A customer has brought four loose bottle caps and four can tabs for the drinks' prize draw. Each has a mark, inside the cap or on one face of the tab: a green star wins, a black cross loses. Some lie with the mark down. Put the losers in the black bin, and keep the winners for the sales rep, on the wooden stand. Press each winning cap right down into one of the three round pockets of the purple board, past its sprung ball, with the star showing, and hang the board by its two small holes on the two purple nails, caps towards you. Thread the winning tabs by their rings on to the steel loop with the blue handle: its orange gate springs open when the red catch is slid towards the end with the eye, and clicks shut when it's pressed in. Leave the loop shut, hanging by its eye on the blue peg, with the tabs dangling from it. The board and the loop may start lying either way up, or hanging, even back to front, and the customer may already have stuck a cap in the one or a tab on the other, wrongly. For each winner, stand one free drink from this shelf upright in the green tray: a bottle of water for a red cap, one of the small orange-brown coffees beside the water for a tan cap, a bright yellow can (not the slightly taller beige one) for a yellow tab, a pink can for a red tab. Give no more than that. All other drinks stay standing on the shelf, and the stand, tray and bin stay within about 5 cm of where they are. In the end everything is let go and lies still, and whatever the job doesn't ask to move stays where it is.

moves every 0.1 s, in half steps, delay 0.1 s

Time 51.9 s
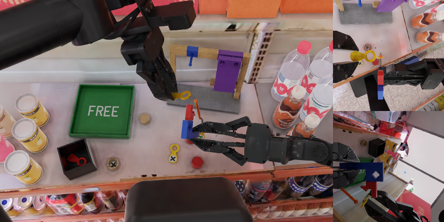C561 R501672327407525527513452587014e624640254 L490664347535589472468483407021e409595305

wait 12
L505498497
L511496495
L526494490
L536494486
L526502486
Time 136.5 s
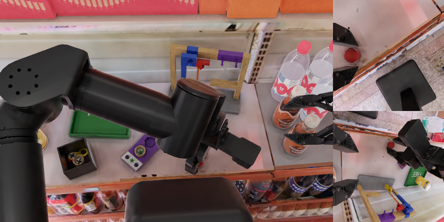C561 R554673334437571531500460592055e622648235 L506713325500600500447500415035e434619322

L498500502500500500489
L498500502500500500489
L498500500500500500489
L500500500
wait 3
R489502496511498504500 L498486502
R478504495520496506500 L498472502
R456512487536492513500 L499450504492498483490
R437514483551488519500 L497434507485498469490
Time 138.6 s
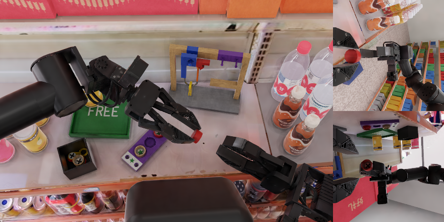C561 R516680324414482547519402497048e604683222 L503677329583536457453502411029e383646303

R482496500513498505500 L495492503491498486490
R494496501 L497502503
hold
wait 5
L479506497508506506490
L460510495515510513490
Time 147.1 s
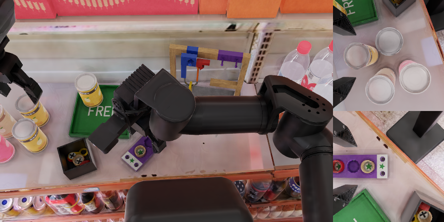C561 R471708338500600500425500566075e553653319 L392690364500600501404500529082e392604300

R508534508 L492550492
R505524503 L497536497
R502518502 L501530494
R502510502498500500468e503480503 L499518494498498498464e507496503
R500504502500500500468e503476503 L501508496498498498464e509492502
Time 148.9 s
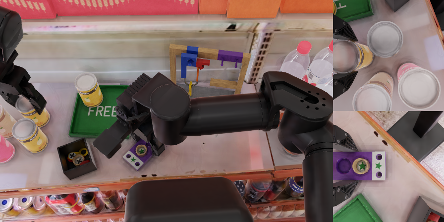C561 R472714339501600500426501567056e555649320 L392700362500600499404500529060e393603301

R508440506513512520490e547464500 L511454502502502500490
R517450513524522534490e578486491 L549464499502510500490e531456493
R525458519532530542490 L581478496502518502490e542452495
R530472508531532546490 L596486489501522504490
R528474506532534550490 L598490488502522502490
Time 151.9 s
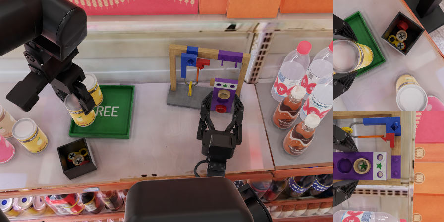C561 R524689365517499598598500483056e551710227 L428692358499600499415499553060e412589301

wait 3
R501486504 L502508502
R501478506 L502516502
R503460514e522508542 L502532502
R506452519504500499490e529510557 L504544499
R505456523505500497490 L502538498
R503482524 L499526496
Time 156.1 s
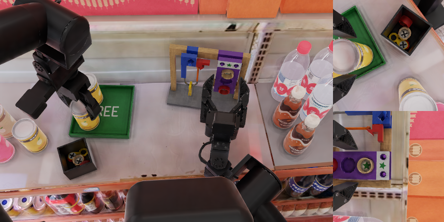C561 R527683374518499598598499482068e570710248 L429700359499600500415499553073e411592303

R488492429 L500448498
R516478435498484509500 L502428508
R547460446493472516500 L502424508
R594434454491468516494 L502440508
R610428459487462517494 L502458508
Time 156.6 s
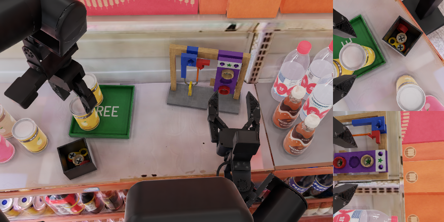C561 R530679360502505600600507498072e581704235 L429688358499600499415500553074e412588300

R626430449481470506492 L501480504
R629440436469474499494e598382425 L501492504
R627448418456478485493e610358451 Le516490496
R630452401447480475495e615336474 Le518488496
R627456381436482463494e616312496 L496498501
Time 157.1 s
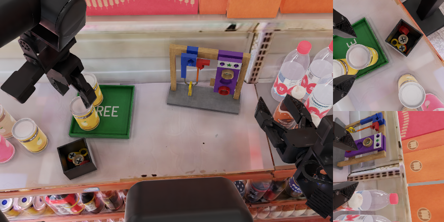C561 R551673349479529593597516517062e603683221 L430684359500600500415500553074e413586299

R628456367427484457500e607294521 L498498500
R603450383438486461500e583320531
R575446405454486467500e557354536
R540456450477490479500e530414526
R518480498498500492500
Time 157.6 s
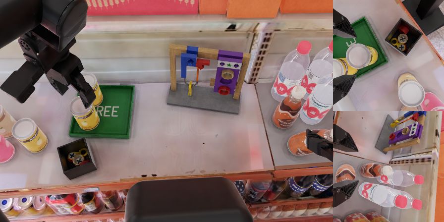C561 R572669327482570569597502523058e619652223 L429684359499600500415499553074e414586299

hold
hold
hold
hold
R506500499501506506500
R511502495504510509500
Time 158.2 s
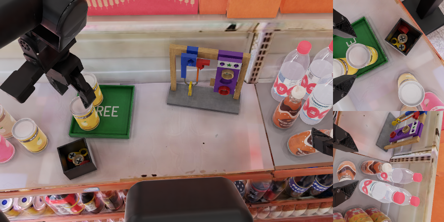C561 R574668327484571569597501523058e619651223 L429684359499600500415499553074e415585298

R522506489506522519500
R531508485510530526500
R535510482511532530507
R533508482511534532507
R530512489510530526509
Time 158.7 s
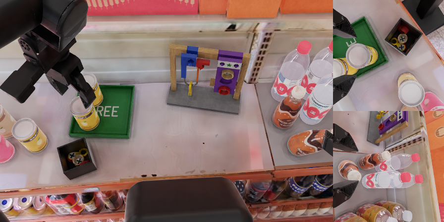C561 R580669323486562577598520501060e610662210 L429684359499600500415499553074e415585298

R526516496507524523506
R513522511506516517500e467528481
R505528523504510509500e483520496
R494534528
R489534535
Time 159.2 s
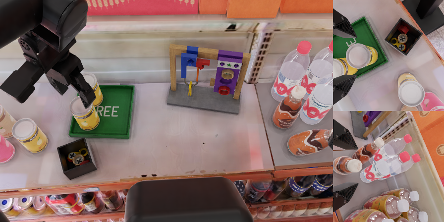C561 R586675326492556583593534486067e600672203 L429684359499600500415499553074e415585298

R490524529
R490516519
R498506509
R498502502
hold
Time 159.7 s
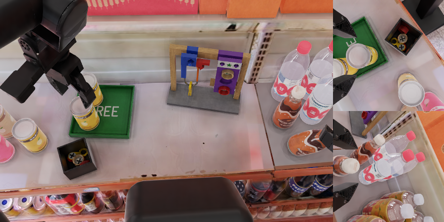C561 R584680331491556582593535487067e601674206 L429684359499600500415499553074e415585298

hold
R500500502
hold
R500498500500500500460
R500498500500500500460
R500498502500500500460
R502498502500500500470
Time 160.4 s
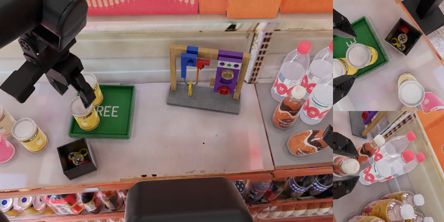C561 R584680331490556582593535487035e601674206 L429684359499600500415499553074e414585298

R502500500500500500480
R500500500500500500480
R500498500500500500480
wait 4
R500494500 L488496490500494490500
R502488500 L476492483502488481500
R489480505493500489490 L445482467506474464495
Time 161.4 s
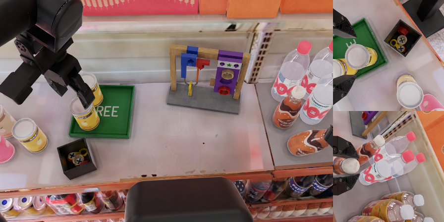C561 R584679330490556582593535487030e603672207 L428683357503600500414503551074e409586295

R477474509487502478490 L430474454509466447495
R459474511483498469490 L419470449509462441490
R458478512482496465490 L421468450511462438492
R454470512482494467490 L424466452511462438489
R456462512483496469490 L426466455513462440493e405616378
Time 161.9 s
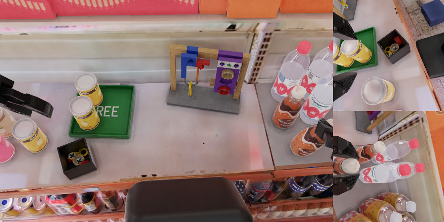C561 R577673332505568573598512482030e617655221 L409678345545589513412541525064e376598271

R438454514492490481490 L446470471512472454493e445584410
R417450515499482494490 L465474483509482469500
R403466516502478498490 L485480497507492484500
R392480520503474497490 L497490503505498495500
R385492518502470498490 L500494502e513464493
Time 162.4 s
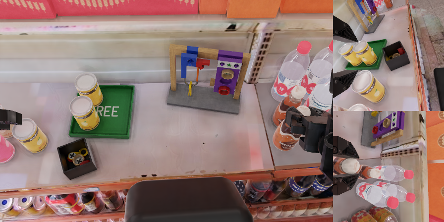C561 R557664336503571570600501495030e624636247 L399673338564572527424563513057e364615254

R385496518502470500490 Le515454495
R386496522500472500490 L492508494
R387498525500474498490 L497508497
R388498531502474498490 L500504498
R389500533500474498490 Le513472501
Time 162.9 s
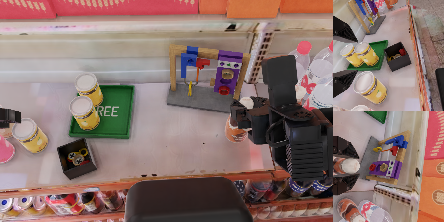C561 R527662341485571569598500521030e617622271 L399672339565571528424564514056e366610253

R390502539500476500490 Le515468501
R390500541500476500490e434474591 L497506495
R390502541500476500490 L502504498
R389500543500476500490
R391504545500476500490
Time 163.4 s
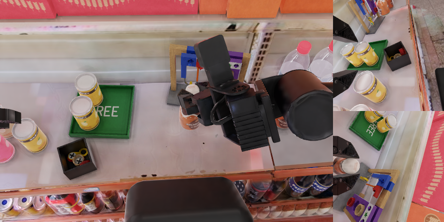C561 R498663351470571563590500543030e601613293 L399673339565571528424563514056e367606253

R394504548502476500490 Le509484502
R397510554500476500490 Le509480502
R400514557500476500490 L497504497
R403520563500478500490
R403522563500478500490
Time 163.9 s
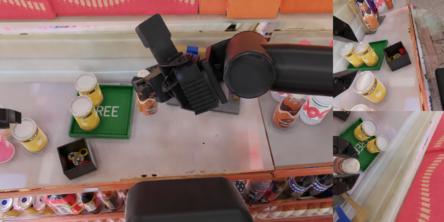C561 R470665364455571554578501563030e580610308 L399673339565571528424564514056e368604253

R406522564500478500490
R408522564500478500490
R433518550502486500490
R456512534502492500490
R480506519
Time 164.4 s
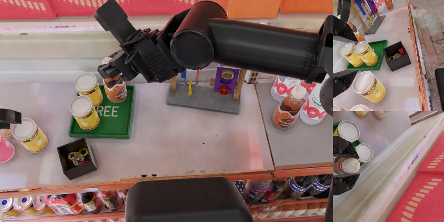C561 R449670377446571545564500577030e560612316 L399673339565571528424564514056e368604253

R496500509 Le504490501
R503498503 Le504490501
R503498503
R503498503
R503498503
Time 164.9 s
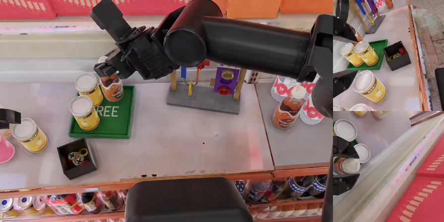C561 R447671378445571545563500577030e557612316 L398673339565571528424563514056e369602253

R501498504
R501498504
R501498504
R501498504
R501498504
R501498504
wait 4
R500508500
R500518500
R500534498
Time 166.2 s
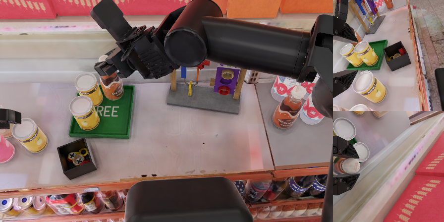C561 R447671379445570545564500577030e557613317 L399673339565571528424564514056e369602253

R500542500
R502536498
R501526496
R502514498
R502512500
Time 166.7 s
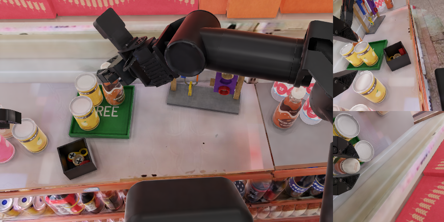C561 R447678379445570545564500577030e557616318 L399673339565571528424564514056e369602253

R502512498
R503510495
R503510495
R503510495
R503510495
R503510495
R503510495
R503510495
R503510497
R503510497
R503510497
R503510497
R503510497
R503510497
R503510497498500498514
R503510497498500498505
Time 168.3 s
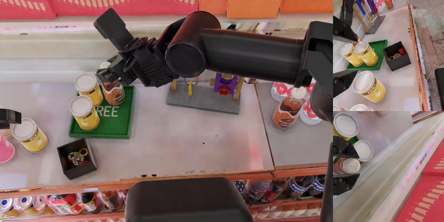C561 R446678379445570546564500577030e558617318 L399673339565571528424564514056e369602253

R503508497
hold
R498496498
R498496498
R500492498500500500515
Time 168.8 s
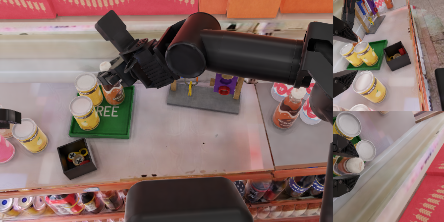C561 R447680379445571545564500577035e558617318 L399673339565571528424564514056e369602253

R501488496500500500515
R517460486500500500511
R531434475
R543424474504504501500
R553432472504508501500
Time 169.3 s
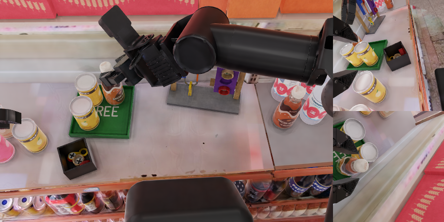C561 R452673375447572545565500576049e563613315 L399673339565571528424564514056e369602253

R586454471502524500500
R612466471503538497500
R622476467503540495500
R622478467503540497500
R632478466504542499500
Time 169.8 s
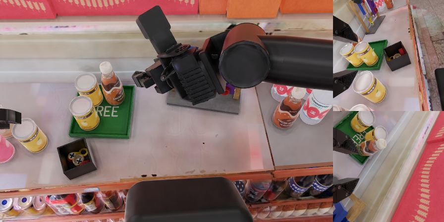C561 R476665368462572557582497558049e580609308 L399673339565571528424564514056e369602253

R640482465506542499500
R637482469508536500500
R631484471508532500500
R624486476509530502500
R614488477509526502500
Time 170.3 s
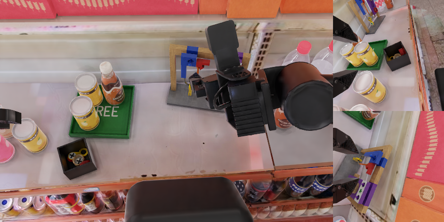C561 R511661360487569571597493524049e603613293 L399673339565571528424564514056e369602253

R616486478511526502505
R618486480513526503505
R623486481513526505500
R628488477513526505500
R631488479513526503500
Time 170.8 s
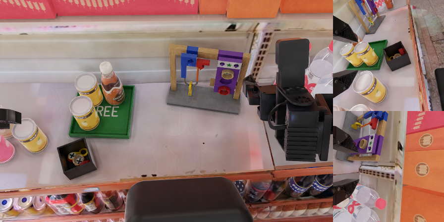C561 R546658354505561579600495498053e619625267 L399673339565571528424564514056e369602253

R631488479513526503500
R629486479513526505500
R628484477515526505500
R597486484511520504500
R565490489507514503500
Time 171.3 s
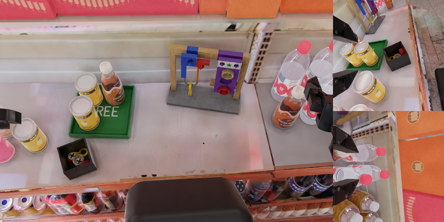C561 R578657349521552582597499476054e624641240 L399673339565571528424564514056e369602253

R532490497506506501500
R512492499
R502494500
R500494502
R500494502
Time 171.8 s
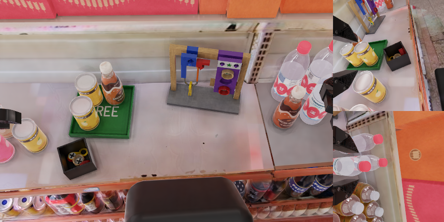C561 R584656348524550583596500472054e623645234 L399673339565571528424564514056e369602253

R500494502
R500494502
R500494502
R500494502
R500496502
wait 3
R503506512
R507512523
R510528537
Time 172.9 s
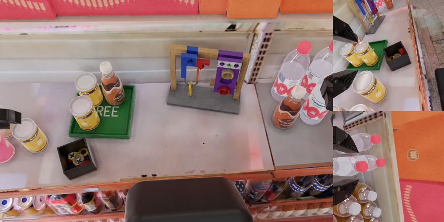C561 R585655350525549584596500472054e623645235 L399673339565571528424564514056e369602253

R514536546
R514538544
R513536540
R509528529
R506522519
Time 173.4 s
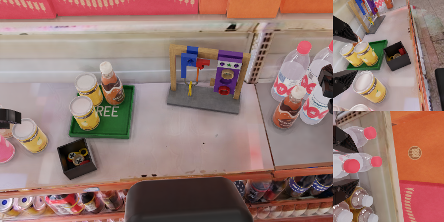C561 R588662360524549584596500472054e624642240 L399673339565571528424564514056e369602253

R502512510498500500460
R500508502498500500460
R500506498498500500466
R500506498498500500481
R500506498498500500481
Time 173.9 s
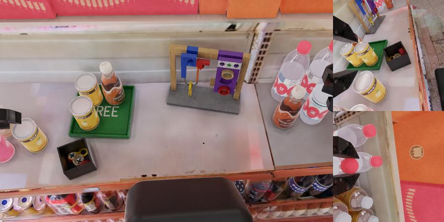C561 R589663362524549583596500472030e624641241 L399673339565571528424564514056e369602253

R500506498498500500481
R500504498
R500504498
R500504498
R500504498
R500504498
R500504498
R500504500
R500504500
R500494498
R500484498
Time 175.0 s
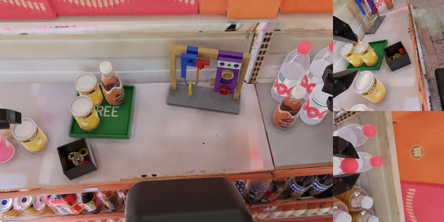C561 R589663362524550583596500472030e624641242 L399673339565571528424564514056e369602253

R500458500
R501430504
R503402493508498498490
R503390477510494500490
R504420444510484500490
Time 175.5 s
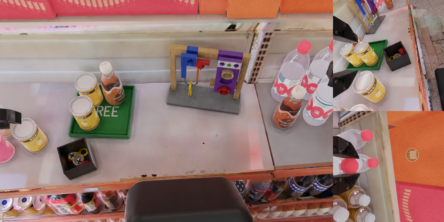C561 R587654359521554582597499475030e624640242 L399673339565571528424564514056e369602253

R508450418510478500490
R492472412506474501490
R478472419508472500490
R456476442508472500490
R443478464506474501490
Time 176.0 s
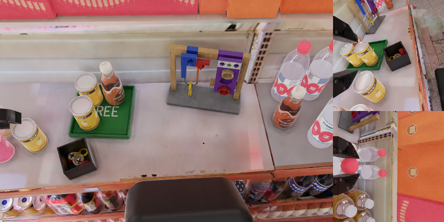C561 R582648339500553585600500501030e621650229 L399673339565571528424564514056e369602253

R416482484506472501490
R401482498506470501490
R390486504504468501490
R387488507504468501490
R387488507504468499490
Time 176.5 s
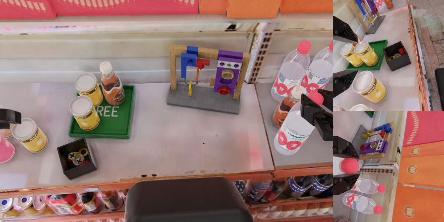C561 R557647335475551582596501529030e622647233 L399673339565571528424564514056e369602253

R387490507504468499490e510444553
R385490509504468501490
R385492507502470502490
R384492505502468500490
R384492505502468500490
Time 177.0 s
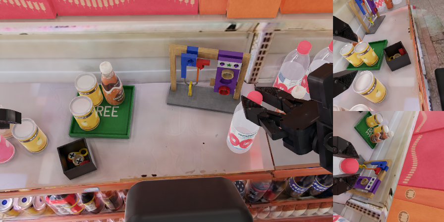C561 R527646335451551571583501556030e623634248 L399673339565571528424564514056e369602253

R385492507502468502490
R383490508502468502490
R386494511502468502490
R385494518502466502490
R389498525500466502490
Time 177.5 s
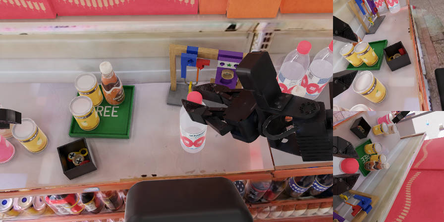C561 R497647336432551553561500579030e617619271 L399673339565571528424564514056e369602253

R390500531501468504490
R393506543503468503490
R394510548501464504490
R395512554500464502490
R396510558501466504490
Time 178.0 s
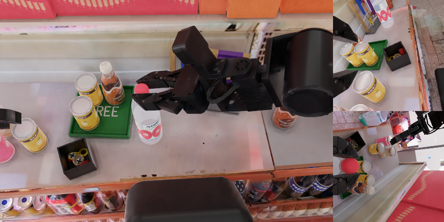C561 R469651344419552527532500595030e600613295 L399673339565571528424564514056e369602253

R396510556501466504490
R398510556501466504490
R422504544503476503490
R446498533503486503490
R473490516503492503490
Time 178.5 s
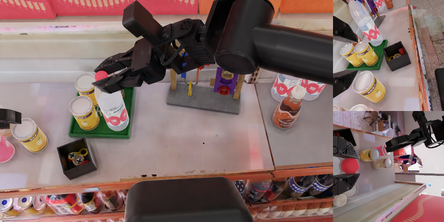C561 R447657356414552504505501600030e577614312 L399673339565571528424564514056e369602253

R487484507e493510506
R495482503e500508502
R494480501
R495478503
R495480503
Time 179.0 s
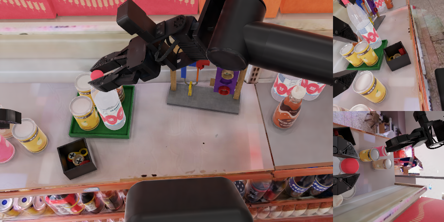C561 R445658357414552502503501600030e574616314 L399673339565571528424564514056e369602253

R495480503
R495478503
R495488503
R495498503
R496514501
R496526501
R496520501
R498512500
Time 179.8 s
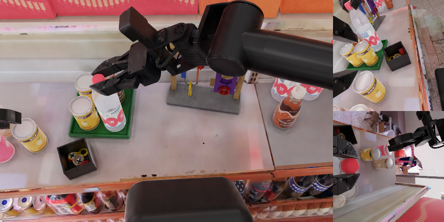C561 R445662357414551502503501600030e574619314 L399673339565571528424564514056e369602253

R500514500
R500516500
R502516500
R504516499
R504516499
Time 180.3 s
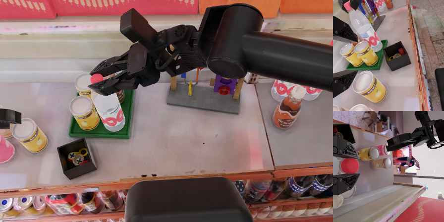C561 R444662357413549502502500600030e575620314 L399673339565571528424564514056e369602253

R504516501
R504516501
R504516501
R504516501
R504516501
R504516501
R504516501
R504516501
R504516501
R504516501
R504516501500500498514
R504516501
R504516501499500496496
R500500500502500500492
R498496500502500500493
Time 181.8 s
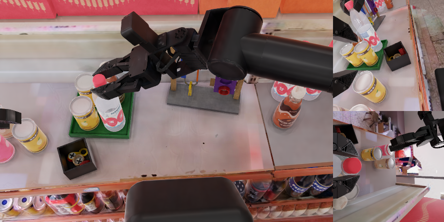C561 R445665357413550502503501600037e575621315 L399673339565571528424564514056e369602253

R498496500502500500494
R498496502502500500494
R498496502502500502494
R500496502502500502514
R500496500502500502510
R498496500502500500507
